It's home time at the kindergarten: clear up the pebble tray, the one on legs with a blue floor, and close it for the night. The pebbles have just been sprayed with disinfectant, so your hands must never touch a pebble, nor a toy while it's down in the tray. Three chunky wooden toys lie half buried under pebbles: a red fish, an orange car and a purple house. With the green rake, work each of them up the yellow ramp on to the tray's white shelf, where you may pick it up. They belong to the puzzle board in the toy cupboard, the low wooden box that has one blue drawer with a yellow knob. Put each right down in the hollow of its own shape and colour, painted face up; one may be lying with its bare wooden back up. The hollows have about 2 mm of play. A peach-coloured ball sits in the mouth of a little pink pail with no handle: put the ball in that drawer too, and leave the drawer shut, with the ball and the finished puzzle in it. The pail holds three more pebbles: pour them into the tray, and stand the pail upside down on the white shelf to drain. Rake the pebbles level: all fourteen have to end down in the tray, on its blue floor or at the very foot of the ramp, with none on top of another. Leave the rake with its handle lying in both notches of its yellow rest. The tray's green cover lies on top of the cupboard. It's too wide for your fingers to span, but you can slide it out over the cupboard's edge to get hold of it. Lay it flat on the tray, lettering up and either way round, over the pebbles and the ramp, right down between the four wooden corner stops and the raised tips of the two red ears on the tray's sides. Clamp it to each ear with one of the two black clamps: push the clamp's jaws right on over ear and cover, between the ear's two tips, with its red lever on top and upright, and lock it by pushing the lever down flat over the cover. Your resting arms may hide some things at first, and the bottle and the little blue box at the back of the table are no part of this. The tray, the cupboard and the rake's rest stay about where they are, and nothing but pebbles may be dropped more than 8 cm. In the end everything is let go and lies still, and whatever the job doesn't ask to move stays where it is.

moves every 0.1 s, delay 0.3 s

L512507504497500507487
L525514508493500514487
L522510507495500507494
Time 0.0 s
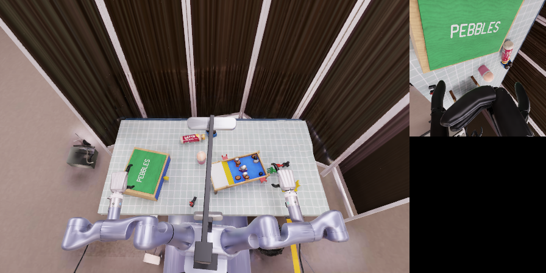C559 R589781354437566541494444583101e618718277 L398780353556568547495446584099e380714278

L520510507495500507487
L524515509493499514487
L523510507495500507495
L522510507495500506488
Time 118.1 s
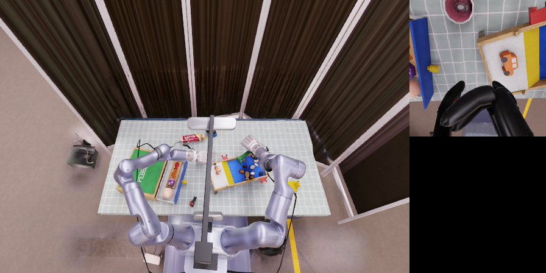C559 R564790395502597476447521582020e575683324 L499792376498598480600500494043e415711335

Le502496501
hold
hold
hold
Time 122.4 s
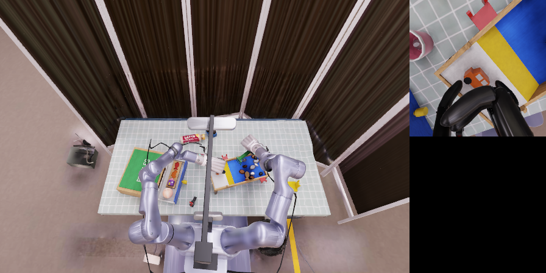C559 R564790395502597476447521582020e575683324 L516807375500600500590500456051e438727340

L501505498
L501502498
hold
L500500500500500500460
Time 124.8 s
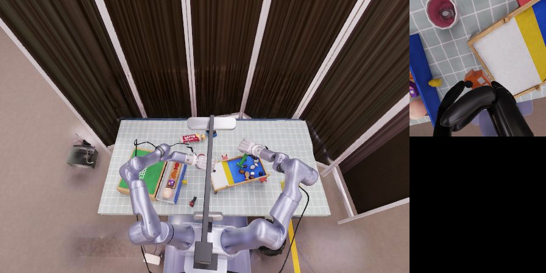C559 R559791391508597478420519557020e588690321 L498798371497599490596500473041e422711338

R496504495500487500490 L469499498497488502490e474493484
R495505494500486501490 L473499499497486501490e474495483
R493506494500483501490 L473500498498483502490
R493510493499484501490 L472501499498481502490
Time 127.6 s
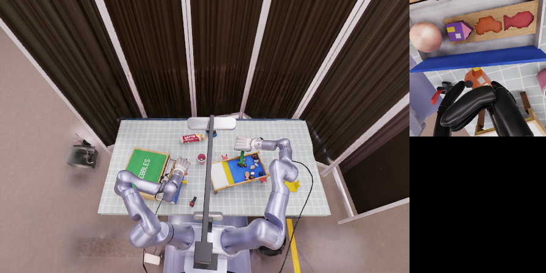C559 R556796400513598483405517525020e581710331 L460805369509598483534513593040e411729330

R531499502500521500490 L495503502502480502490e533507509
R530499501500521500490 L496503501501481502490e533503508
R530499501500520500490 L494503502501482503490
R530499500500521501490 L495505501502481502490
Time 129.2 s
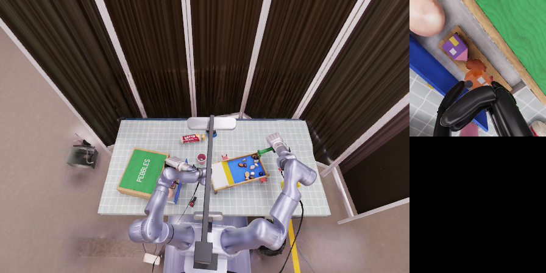C559 R600795402491598480477517596020e589695323 L447817375499600500440499580041e455738336

R491508497 L501514499
R485503495 L501505499
R480501496
R480500496
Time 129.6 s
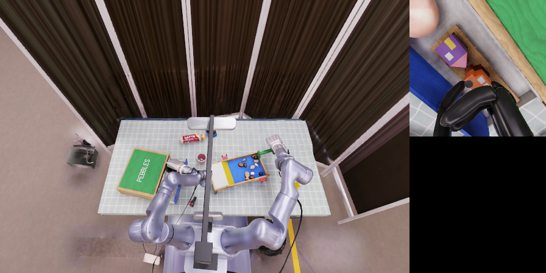C559 R600799401491598480479517596020e587697325 L447825375500600499440500580041e458743333

R483497495 Le504495502
R486492496 Le504494502
R492486488500502500490
R495481480500505500490 L500498502
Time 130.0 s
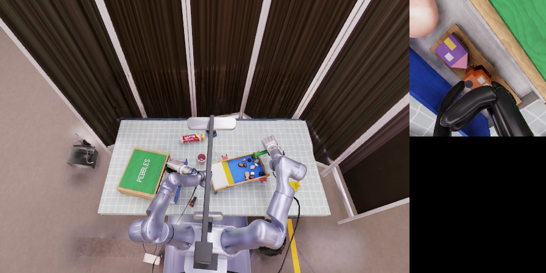C559 R592800399491598480479517596020e581694327 L448825375500600499440500580041e459744333

R494485472500507500490
R492489472501507500490
R492493473501506500490
R496495485501503500490
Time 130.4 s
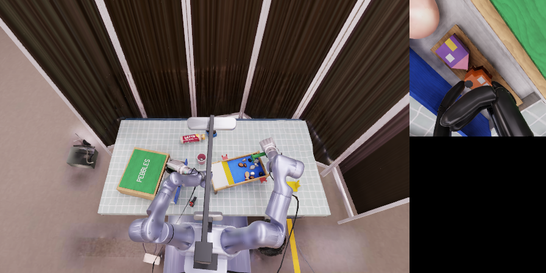C559 R588795393490597480482518597020e576687326 L448825375499600499440500580041e460743333

R497496488500503500490
R498496487500504500490
R497497487500503500490
R498497490
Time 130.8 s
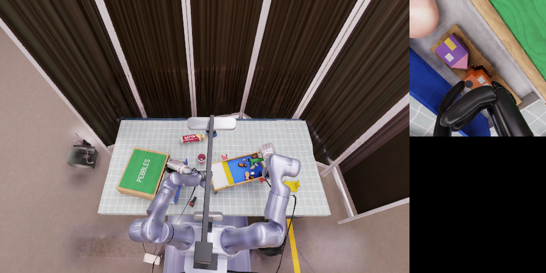C559 R585792383489598481489518598020e570682325 L448825375499600499440500580041e460742333

R499498492501502500490 Le504495501
R500498493 Le504495501
R500498493500502499490
R499498493
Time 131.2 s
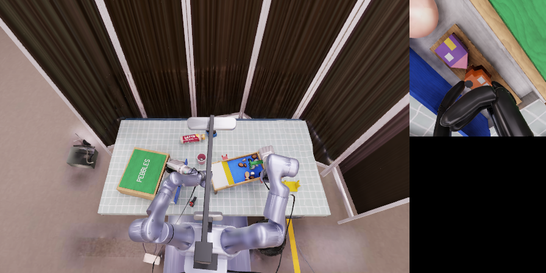C559 R584791379488597481492518598020e568680324 L448825375500600499440500580041e460742333

R498498494500502500490
R500499495
R501499498
hold
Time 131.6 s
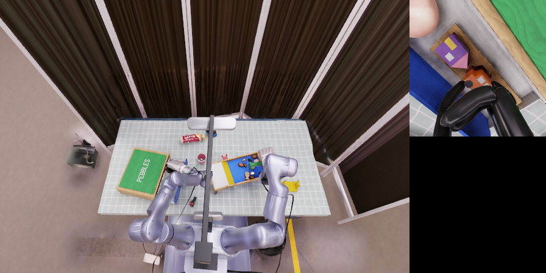C559 R583791376488598482494518598020e567679324 L448825375500600499440500580041e461741333

hold
hold
hold
hold
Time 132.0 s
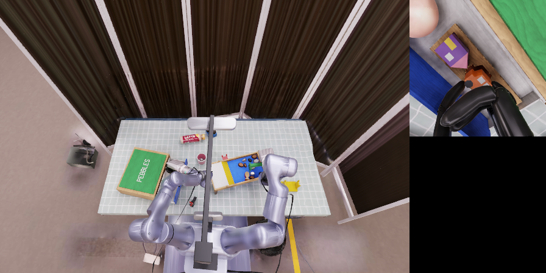C559 R583791375488597482495518598020e567679324 L448825375500600499440500580041e461741333

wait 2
L499501500500501500490
L499502499500503500490
L498502499500504499490
L498501499500504499490
L498501500
L499503500
L499503500
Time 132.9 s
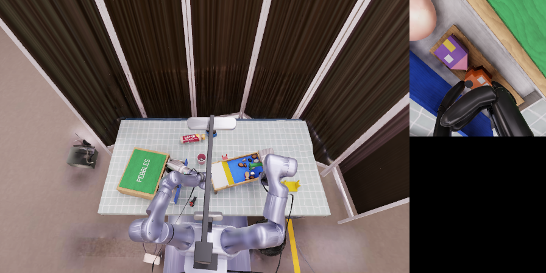C559 R583790375488598482495518598020e567679324 L448826375501600500443501582041e459741334

L500504499
L500505498
L501506498
L501507497e506500498
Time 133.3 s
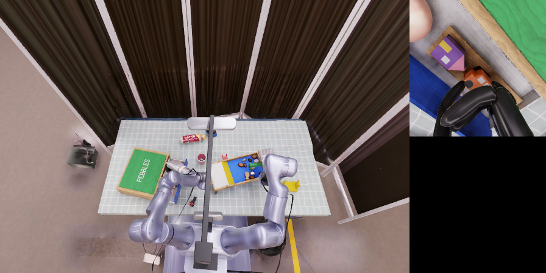C559 R583790375488598482495518598020e567679324 L447826375501600500444500583041e458741334

L503508497e507500498
L504507497
L505507497
L505507497
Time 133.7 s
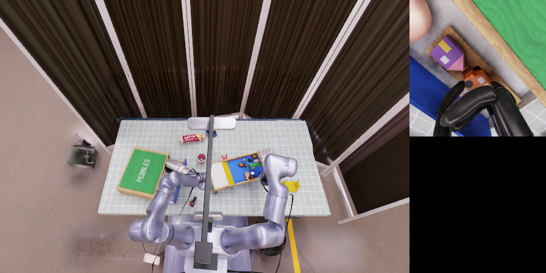C559 R583790375488598482495518598020e567679324 L446826376499600501444498583041e459741334

L505507497
L506507497
L506507497
L505507497
L505507497
L505506498
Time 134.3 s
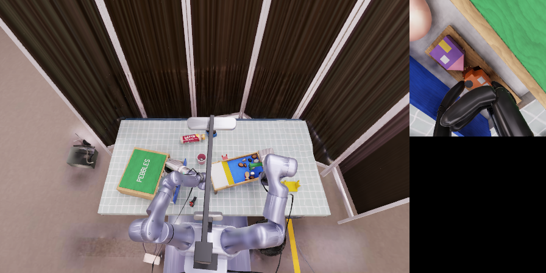C559 R583790375488598482495518598020e567679324 L445826376498600501443498582041e460740334

L505504498
L505504498499500498490
L504505498499498498490
L503505497499500499490
L503505496499503499490
L503505495498504499490
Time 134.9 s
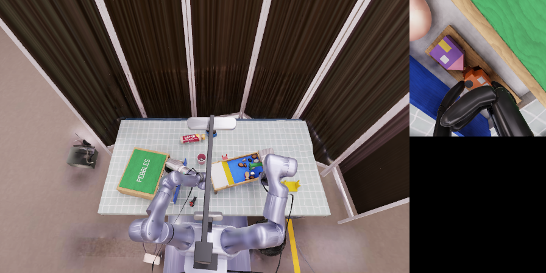C559 R583790375488598482495518598020e567679324 L446826376499600501443498582041e460740334

L503505494498504499490
L503505495498501499490
L504505495498498499490
L505505495499496499490e509499498
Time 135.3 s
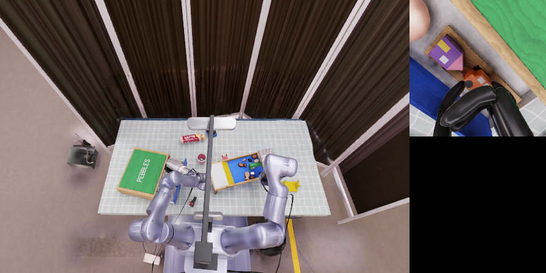C559 R583790375488598482495518598020e567679324 L446826376499600502445498584041e460740334

L505505495499497499490e510499497
L505505496498500499490
L504505497498503499490
L503505498498504498490
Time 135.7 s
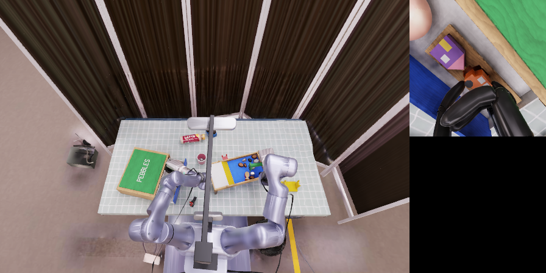C559 R583790375488598482495518598020e567679324 L446826376499600502443498582041e461740334

L503505499499504498490
L502505499499501499490
L501505499499498499490
L502505497
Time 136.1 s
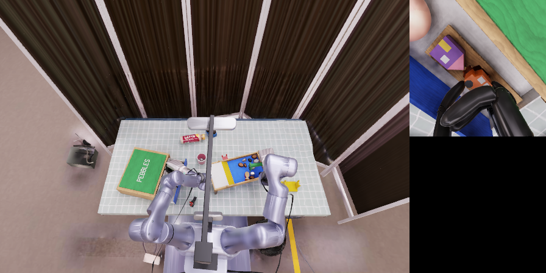C559 R583790375488598482495518598020e567679324 L447826376499600501445498584041e462739334

L504506496
L504507495
L504508495
L504507495
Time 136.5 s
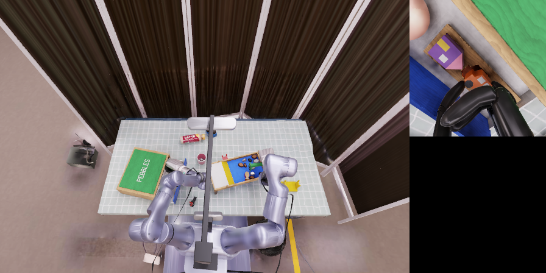C559 R583790375488598482495518598020e567679324 L446826376499600502444498583041e461739334

L504507495498501498490
L504507495498501498490
L504507495498500498490
L504507495
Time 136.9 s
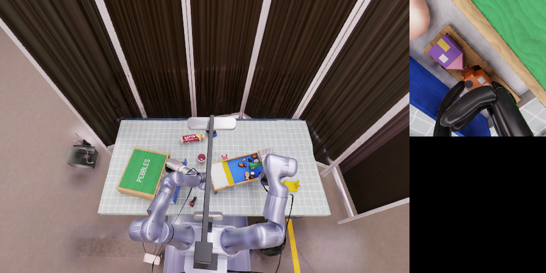C559 R583790375488598482495518598020e567679324 L446826376498600502444497583041e462740334

L504507495
L504507495498501498490
L504507495498501498490
L504507495
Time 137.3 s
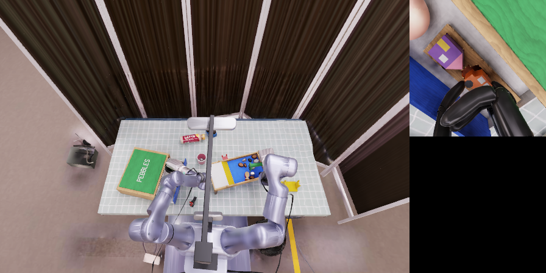C559 R583790375488598482495518598020e567679324 L446826376498600502444497583041e462739334

L504505495
L504502495
L503500495
L502498496
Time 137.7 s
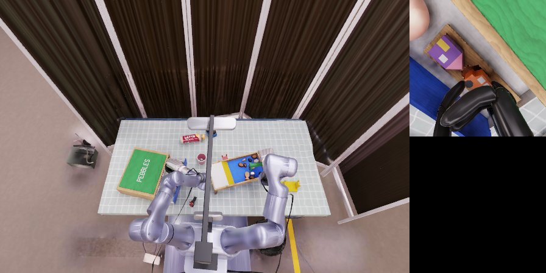C559 R583790375488598482495518598020e567679324 L446826376498600502444497583041e461739334

L502498497
hold
hold
hold
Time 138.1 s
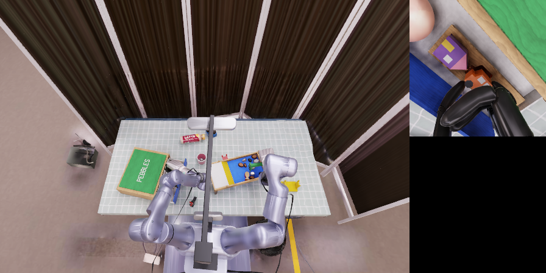C559 R583790375488598482495518598020e567679324 L447826375500600500445500583041e461738335

hold
L500501500500499500490
L499501500500497500490
L499501499499497500490
L500502498499497500490
L501503499
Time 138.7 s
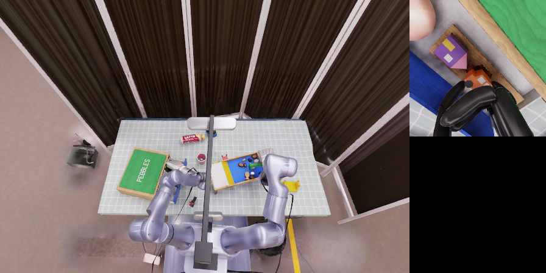C559 R583790375488598482495518598020e567679324 L447825375500600500443500582041e461738335

L501504499
L501505498
L500504499
L500505499
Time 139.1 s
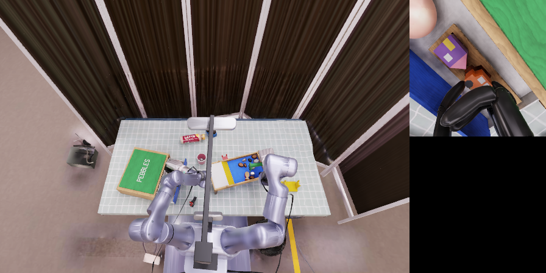C559 R583790375488598482495518598020e567679324 L446826375500600500440500580041e462739334

L501506498
L502507498
L502508498
L503507497
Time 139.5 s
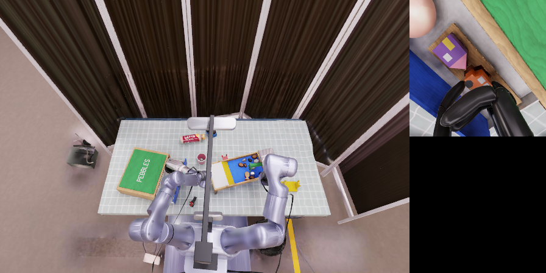C559 R583790375488598482495518598020e567679324 L446826375500600501440499580041e462739334

L504507497
L504507497
L504507497
L504507497
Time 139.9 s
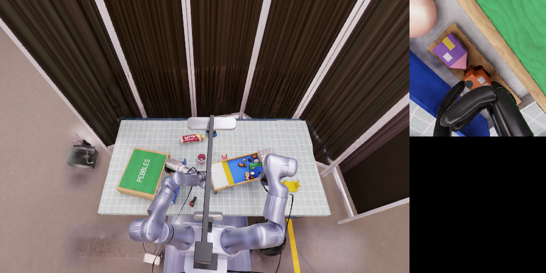C559 R583790375488598482495518598020e567679324 L445826376498600501440498580041e463740333

L504507497
L504507497
L504507497
L504505498
L504504499
L503504499499500498490
L503504498499498499490
L502504498499500499490
L502505496499503499490
L502504496499504499490
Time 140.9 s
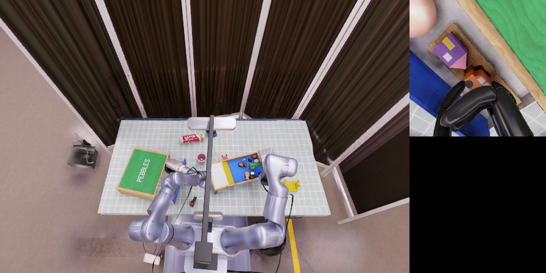C559 R583790375488598482495518598020e567679324 L445826376499600501439498579041e462740334

L503504496498504499490
L503504496498501499490
L503504496499498499490
L503505497499497499490
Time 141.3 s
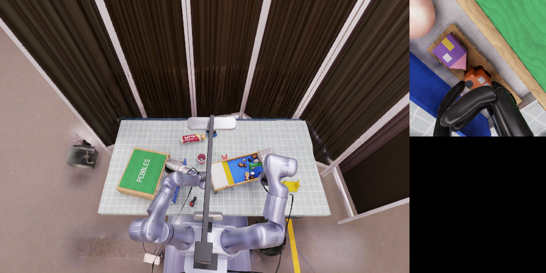C559 R583790375488598482495518598021e567679324 L446826376499600501442498581041e462740334

L504505497499497499490
L504505498499500499490e507499498
L505505498499503499490e504496500
L504504499498504499490
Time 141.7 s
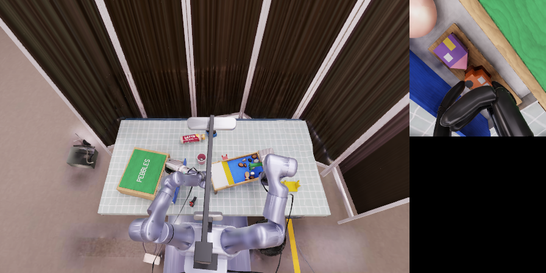C559 R583790375488598482495518598021e567679324 L446826375499600501439498580041e463740334

L503504500498504498490
L502504500499501498490
L501505500499498499490
L501506498
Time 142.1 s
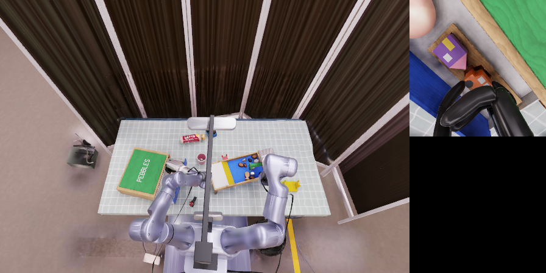C559 R583790375488598482495518598021e567679324 L446826375499600501441499581041e464739333

L503506496
L503507496
L503507496
L503507496
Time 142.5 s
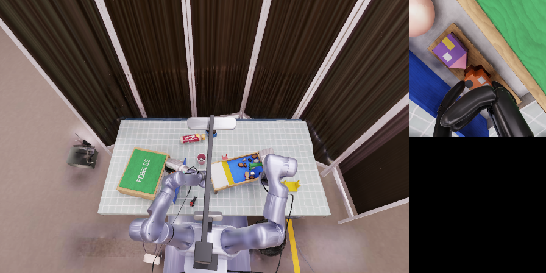C559 R583790375488598482495518598021e567679324 L446826376499600501440499580041e464739333

L504507496
L504507496
L504507496
L504507496
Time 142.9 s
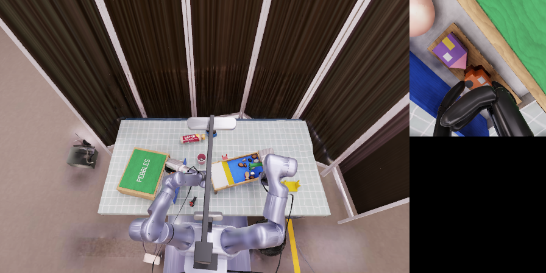C559 R583790375488598482495518598021e567679324 L446826376498600501440498580041e464739333

L504507496
L504507496
L504507496
L504504496
L504501496
L503499496
L502497497
L501497498
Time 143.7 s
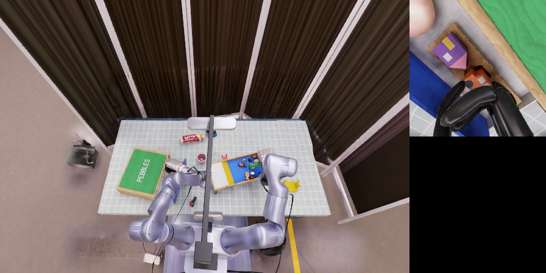C559 R583790375488598482495518598021e567679324 L446826376499600501440499580041e464739333

hold
hold
hold
L498500501
